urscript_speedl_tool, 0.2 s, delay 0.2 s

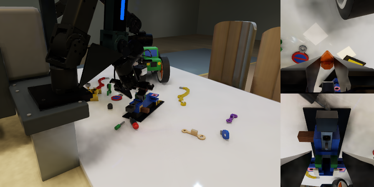R -15 309 717, 25 87 42, -87 1 50, 51. L -27 299 950, 3 97 -23, 100 -4 -3, 25. Camera 383, 0 37 93, 100 0 0

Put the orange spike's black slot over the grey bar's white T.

speedl(in_tool([0.000, 0.000, 0.000, 0.00, 0.00, 0.00]), a=5) # right
rq_move(99) # right
speedl(in_tool([0.003, 0.001, -0.021, -0.01, -0.01, -0.12]), a=5) # left
rq_move(218) # left
